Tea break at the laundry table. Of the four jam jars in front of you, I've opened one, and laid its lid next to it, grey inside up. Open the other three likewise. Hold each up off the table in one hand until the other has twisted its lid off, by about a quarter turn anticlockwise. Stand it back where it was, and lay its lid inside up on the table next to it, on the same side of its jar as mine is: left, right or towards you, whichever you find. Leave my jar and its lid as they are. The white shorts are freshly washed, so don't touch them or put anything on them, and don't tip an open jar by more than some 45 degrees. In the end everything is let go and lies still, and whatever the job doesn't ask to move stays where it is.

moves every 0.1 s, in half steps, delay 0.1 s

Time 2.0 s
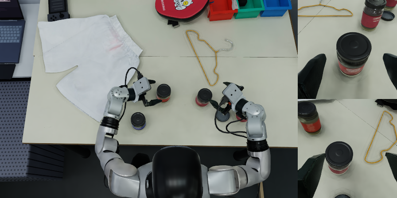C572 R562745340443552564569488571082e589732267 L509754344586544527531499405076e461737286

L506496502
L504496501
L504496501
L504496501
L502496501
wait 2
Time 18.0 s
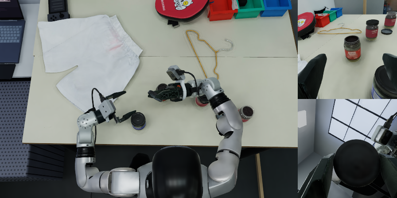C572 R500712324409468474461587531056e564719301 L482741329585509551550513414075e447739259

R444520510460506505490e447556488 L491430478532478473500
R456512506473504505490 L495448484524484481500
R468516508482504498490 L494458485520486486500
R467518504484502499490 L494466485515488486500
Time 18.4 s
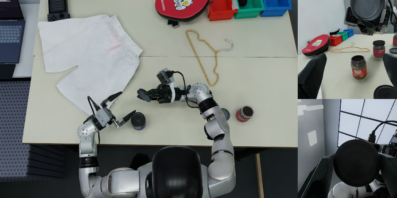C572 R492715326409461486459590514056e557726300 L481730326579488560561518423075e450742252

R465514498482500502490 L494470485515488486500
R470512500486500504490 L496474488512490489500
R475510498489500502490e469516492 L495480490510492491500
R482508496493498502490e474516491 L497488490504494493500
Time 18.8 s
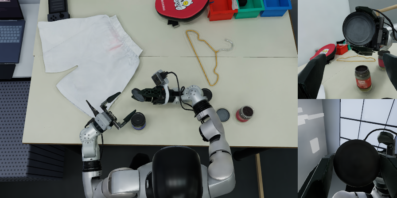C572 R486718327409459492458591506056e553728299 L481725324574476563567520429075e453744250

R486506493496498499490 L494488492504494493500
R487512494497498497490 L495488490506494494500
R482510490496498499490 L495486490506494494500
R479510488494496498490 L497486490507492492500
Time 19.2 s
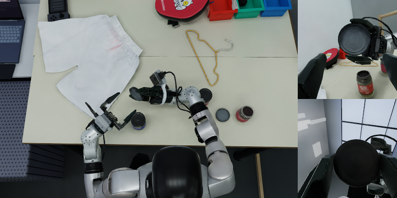C572 R485718328410458495457590503056e549730298 L481722323571471564570520431075e454745249

R482508490 L496488492504494493500
R488504492 L496494492
R492500491 L498500495
R492498487 L497504497
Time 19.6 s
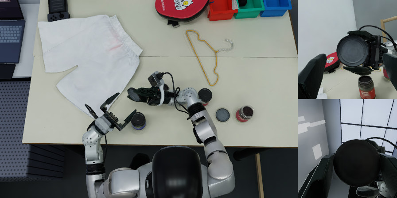C572 R483720329409458497458591500056e548730298 L481720323568466565572520434075e456745248

R491500484502494501490 L497504497
R491498484502494501490 L497504497
R493500485502494501490 L497504497
R494498487 L497502497
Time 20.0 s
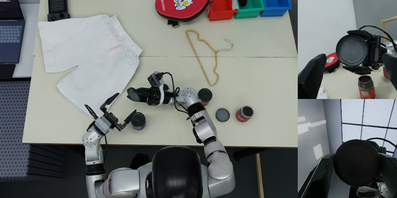C572 R483720328409458496458591500056e548730298 L481720323568467565573519434075e456745247

R496500492
R499500496
hold
hold
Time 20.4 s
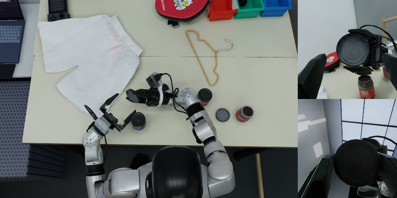C572 R482720327410458495458591500056e547730298 L481721322568467565573519434075e456745247

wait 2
L506500506
L514498513
L529496527
L538496536
L535496533
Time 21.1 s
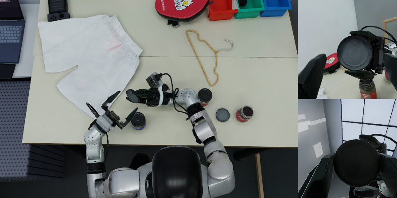C572 R482720327410458495458591500056e547730298 L483719325567466566573519435075e456746249

L530500525
L518504515497500501460
L512504508499500502460
L507502504499502502460
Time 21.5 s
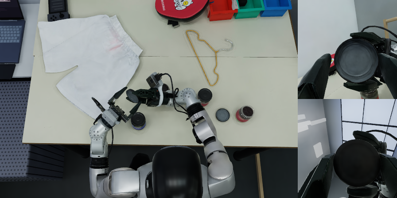C572 R482720327410458495458591500056e547730298 L487719329568467565573519434059e457747253

L502500505500500500460
L501500504500500500460
L501502504500500500460
R498500499500500500519 L501502504
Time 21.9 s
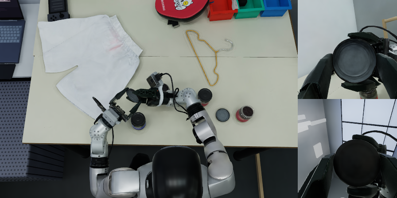C572 R482720327410458495457591500056e548730298 L487719329568467565572520434056e457747254

R499500497500498500519
R499500497500500500516
Re492504497
hold
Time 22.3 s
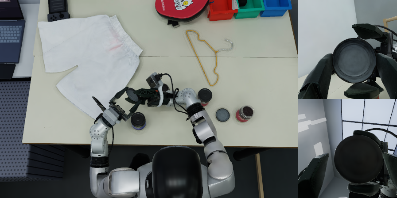C572 R482720327410457494457590500073e547730298 L487719329568467566573519434056e457747254

R501500504
hold
R512508508 L494498492497500501490
R525512513503500497500 L490498486497500503490
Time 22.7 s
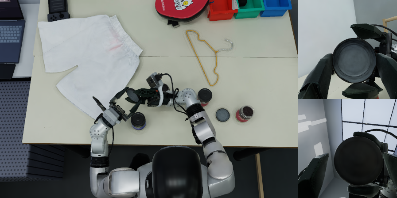C572 R482720327410457495457590500073e548731297 L487719329568467565573519434056e456746254

R545522517508506488500 L487508489490502511490
R559526518514510484500 L491520497483504519490
R564520511522514478500 L498540512474506527490
R558516505528516474500 L506550521471506530490
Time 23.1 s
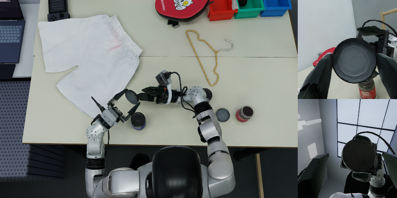C572 R491723331407464497464593507073e553730298 L486722328572478566569521431056e453744253

R555510500532518475500 L511558531468506531490
R556502502533520477500 L512564534465506535490
R559504506534522476500 L510566533465506535490
R559502507534522476500 L508568532465506535490
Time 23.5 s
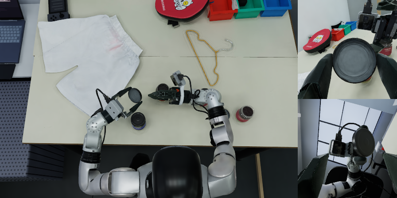C572 R501728331402482502483595527073e563733294 L489731333577504563561521424056e448740259

R561502508534522474500 L508568532465506535490
R560504510534522474500 L508568532464504536490
R562510511535524472500 L507570530464504536490
R561512512535526472500 L505570529464504536490
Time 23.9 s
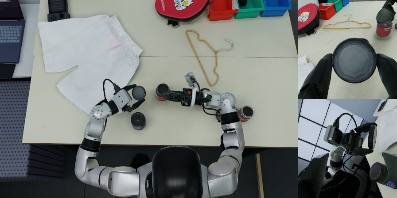C572 R511730331401497511503589545073e572734288 L492741338577531555553517417056e446735269

R563512513535526472500 L502570530464504536490
R565514514535526472500 L500568532464504536490
R567520514536526470500 L501578528464504536490
R567524514538524471500 L505584523464504536490
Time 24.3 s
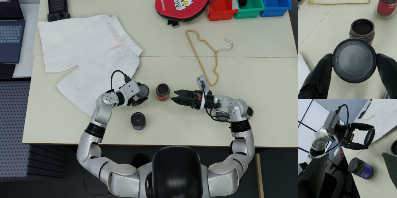C572 R521734332404512524524577559073e580734282 L495751343571556543545511411056e449730280

R562522515534522474500 L504590514469502534490
R560522516532522475500 L503590510475500530490
R552516516528520480500 L501580504481500525490
R558520516531522477500 L502564507487500519490
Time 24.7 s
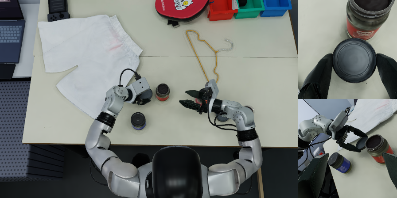C572 R530739333409520537541561568073e585734274 L498767344560575528541502409056e456729289

R564524516532524473500 L499554508491500514490
R573530516536526468500 L497534509497500508490
R574528517539526467500 L494516511
R574526517539526467500 L494500511
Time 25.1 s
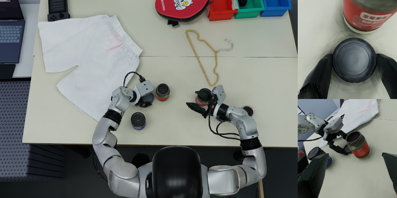C572 R539745333418526550556543570073e587734267 L498777344555580523540498408056e460730291

R571522516536524470500 L495498509
R557514513527518476500 L496498507
R549512511524516481500 L496498507501498503514
R545512509519514481500 L496498507501498503510
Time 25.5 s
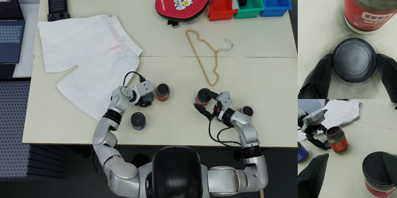C572 R548749335427527563568522570073e587735260 L498777344555580523539499408056e460730291

R544514509517514482500 L496498507499498502509
R538510507513512486500 L494498504
R536510506511512487500 L497498503
R532508505508510490500
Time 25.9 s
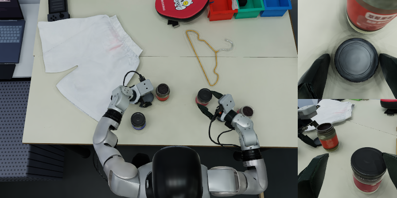C572 R552751335432526568573511568073e587736257 L498777345554581523540500408065e461730292

R532508505508512490500
R533510503510512491500
R533512503510512489500
R530508504508510490500
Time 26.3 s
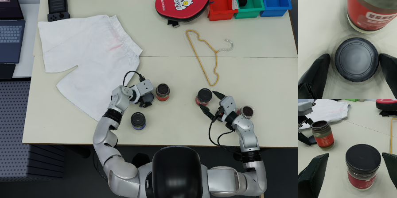C572 R554752336435525572575506566073e586737256 L498777345554581523540500408065e461730292

R524504504505508491500
R521504501502506494500
R519504500500506494500
R519504500499506496500
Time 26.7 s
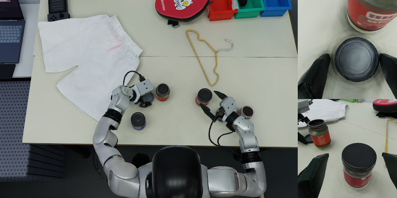C572 R555753336436525573576503565073e586737255 L498777345554581523540500408065e461730292

R519504500499506496500
R515502501
R510502501
R506502500
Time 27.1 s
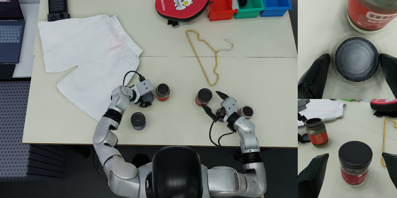C572 R557753336438526574577502564073e586737255 L498777345554581523540499408065e461730292

hold
hold
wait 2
R494512504 L498488499
R490524509 L498476499
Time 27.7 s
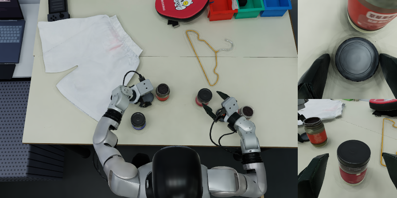C572 R558753336439526575578502563073e586737255 L498777345554581523540500408065e461730292

R479546518 L496462499
R473562524 L498454495
R476552519 L498464495
R478550516 L494454492
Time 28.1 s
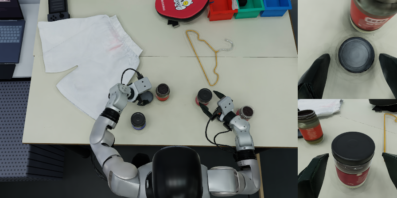C572 R555761339440526576579502562073e582741258 L496771345553581524540501409065e458727292

R477548518 L489438490
R478540516 L484426486501502496508
R482528509 L490428480502506494508
R487512502 L498436476503510492500
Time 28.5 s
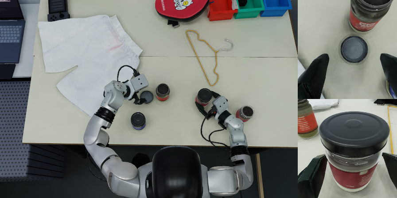C572 R553769342440527576579502562073e579743262 L493760344553581524540501408070e454723291

R485502501 L504440476505512491500
R487496502 L516452472508518490500
R485494501 L523462470509524486500
R485494501503496503460 L529470465509528486500
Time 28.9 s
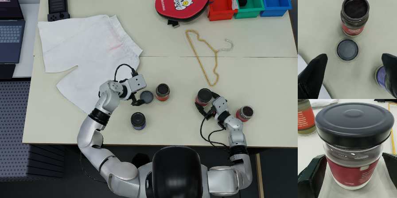C572 R554771342441528576579502561073e578744263 L493751340559578523533503405073e450720289

R485494501504496501460 L529472465510528484500
R490494503502498501460 L531472464512526485500
R493494502502498501460 L531472464512526485500
R492476499502496501460 L529472464512528485500
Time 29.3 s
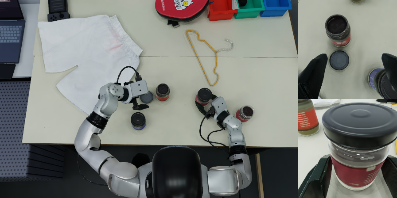C572 R552771342439527575578502563058e578744263 L498746334568572517517507402073e448721287

R491458495503492499460 L529472465512528485500
R479446482506480494490 L527472465512528485500
R467444472509470492490 L529472465512528485500
R458448462510460489490 L527472465509526486500
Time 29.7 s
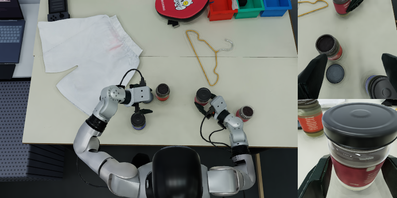C572 R550766340435529570573498568058e581742262 L503741328575565510501513401073e447722285

R452454456510456489490 L527474463509526486500
R452456454511456487490 L528474461510528484500
R452456454511456487490 L530474462510528484500
R454458455512456485490 L529472464510528484500e498496499
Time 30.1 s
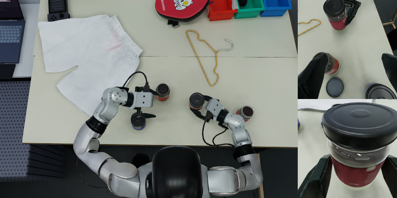C572 R541758331420533550549488586058e585737262 L508736322581558501485522403073e447722285

R455458457512456485490 L527474463510528484500e497494501
R455458457512454485490 L527474463509528486500
R456460455510456484490 L530474462507528486500
R456462455510456484490 L530474462507528486500
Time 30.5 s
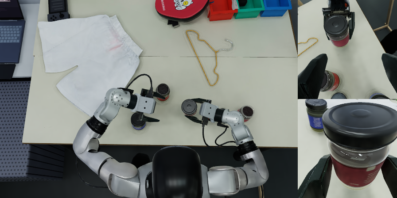C572 R534752325413538531525480595058e588734265 L512731317584553493474529408073e447722285

R462466457509460486490 L527476463507526486500
R474474472506472489490 L520482473506520489500
R481480476505478491490 L513484479505516491500
R483482482504480493490 L512486485503512492500e497488503
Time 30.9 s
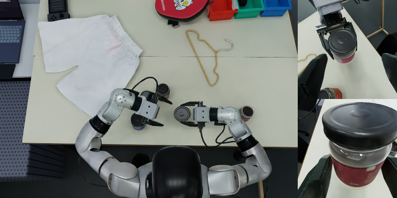C572 R527747318411544513501474597058e589731269 L516728312586548483464535414073e449722287

R483480482504480493490 L512488485503510492500e495486502
R486484487504484493490 L509492486500508494500
R491486490504490495490 L508496488498508495500
R492488493503492497490 L508494490499508496500
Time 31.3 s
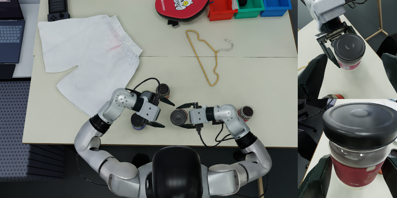C572 R524744314412547503488472595058e589729273 L518726310586547480460538417073e448720287

R494488494503492497490 L508494490499508496500
R491488495503492497490 L508494490500506494500
R491488495503492497490 L508494488500508494500
R494490498503494499490 L508494490499506496500e497492501
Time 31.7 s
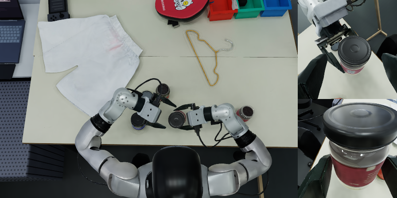C572 R522743312413550497481471594058e589728274 L519725308586545477457541419073e449720288

R497492501 L504496493e496490501
R501494504 L501500496
R502494507 L501500496
R502494507
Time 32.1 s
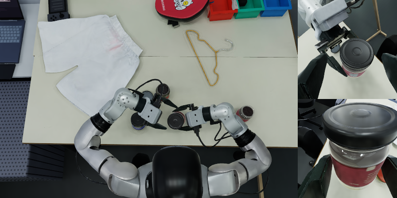C572 R522743311414551496478472593058e588728275 L519724307586545476456541420073e449719288

R502494507
R502494507
R501494504
R499496502
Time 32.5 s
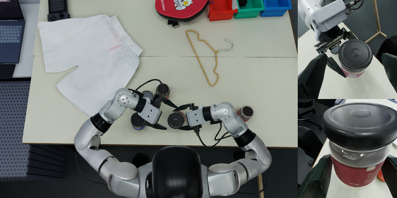C572 R522742311414550496479471593058e589728275 L519724307586544475456541420073e448719288

hold
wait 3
L506508500
L511514498
L524524498
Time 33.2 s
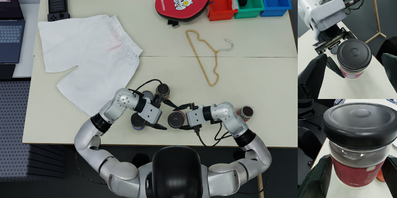C572 R522742312413550497480471593058e589728275 L520725307587543475457540419073e449720288

L531532496
L529530495
L522524497
L511514498502500501460
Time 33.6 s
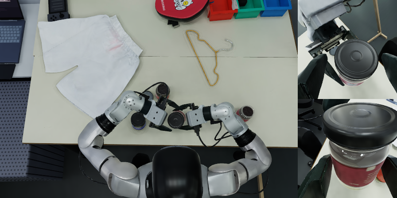C572 R522742312413550497479471593058e589728275 L524729307587543475457540419073e451722289

L505508498502502501460
L503502499502502501460
L504500501502500501460
L504500501502500501460
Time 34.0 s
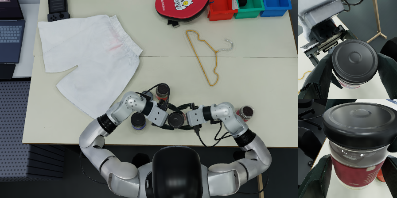C572 R522742312413550497480471594058e589728275 L525730306586543474456540419055e451723289

L502500501502500501460
R495500509503510503490 L499498508499490496490
R492498518504520508490 L496498518496480492490
R487498532509534511490 L492496531494466487490
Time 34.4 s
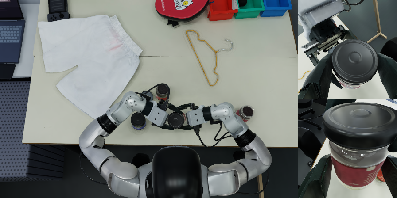C572 R522742312413550499482471594058e588728275 L525731307587543476458540419055e451723288

R483494543511542517490 L490494543493456485490
R483494545513546517490 L487494544491454482490
R483492543513544517490 L486492542491454482490
R483492543516544516490 L486492542491454482490
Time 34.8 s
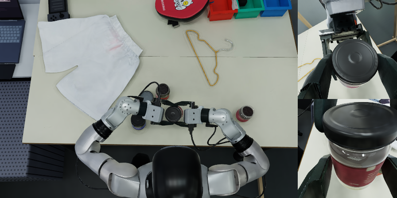C572 R519743318412542522508466594058e587732271 L523731313594535496482538409055e448725283

R484492541516544516490 L484492541491456482490
R483494538516544516490 L485494539489456482490
R483494537514544515490 L483496537489458483490
R483494532514538513490 L485496533490460486490
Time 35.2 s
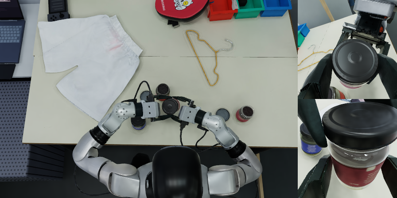C572 R517742326418530549537463585058e583738269 L520730321594525521513533406055e446728279

R486496529513534511490 L484496528490464486490
R491498514511520506490 L487490513492478491490
R495498502506510500490 L492484499495492496490
L494480492
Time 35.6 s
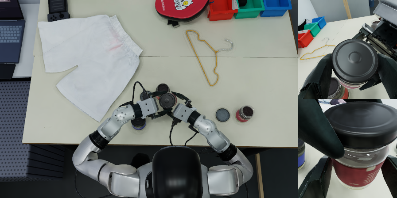C572 R515741331427522564555463575058e578742268 L518729326590520538532527409055e445729276

R497500497 L494482494
L491482495
R497498497 L491482497
R497498497 L489480496
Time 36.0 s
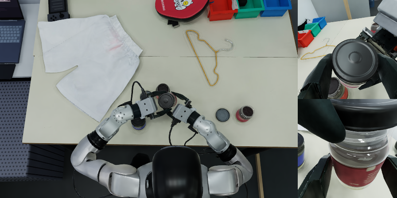C572 R515741331428522565555461574058e578742268 L517726325590520538533526409055e444728276

L492486497
L495490496
L499494497
L499496497
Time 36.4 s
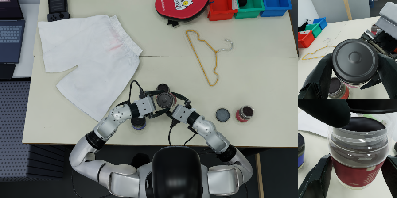C572 R515741331428522565555461574058e578743268 L516725325590520538533526409055e444727275

L499496497
L499496497
L499496497
hold
hold
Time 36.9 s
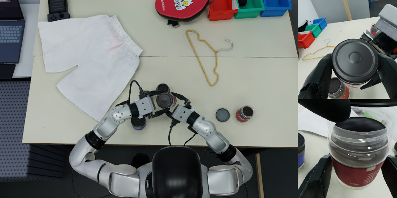C572 R515741331428522565555461574058e578743268 L516725325590520538532526409055e443726275

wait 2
R523514508494504504490 L481490494
R545526516489508509490 L463478485
R566534523485512514490 L468476489492500493490
R570534524483512518490 L484476497487500487490
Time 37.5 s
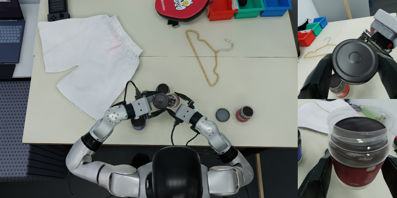C572 R520745332430524567558465573058e579743265 L512723324590521538532526409055e441725273

R572532525483512518490 L494482504480500485490
R552522520488508515490 L493490508484498490490
R552522520488510515490 L500492513480498489490
R559526520486510516490 L507496515477498488490
